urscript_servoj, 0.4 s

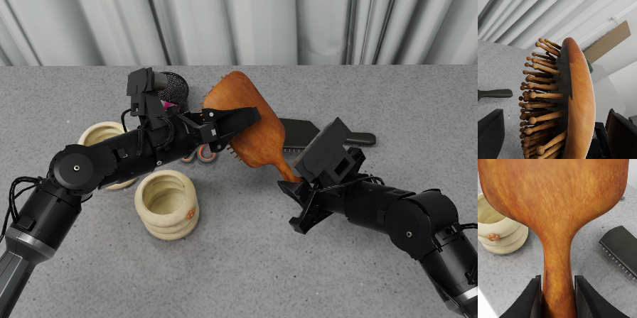R joints 24 77 -76 27 48 -38, 319 -79 210, 49 59 -64, 77 -63 0, 24. L joints -24 87 -87 -65 38 16, 371 12 296, 50 -83 -24, -45 -49 74, 73. Camera -1 -4 861, 48 1 -88, 0 -100 -1
servoj([0.4227, 1.3444, -1.3239, 0.4712, 0.8449, -0.6678]) # right
rq_move(194) # right
servoj([-0.4223, 1.5260, -1.5228, -1.1266, 0.6632, 0.2796]) # left
rq_move(68) # left

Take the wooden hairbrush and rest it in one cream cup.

servoj([0.4227, 1.3444, -1.3229, 0.4712, 0.8449, -0.6678]) # right
rq_move(255) # right
servoj([-0.4430, 1.5590, -1.5645, -1.0984, 0.6339, 0.2594]) # left
rq_move(81) # left
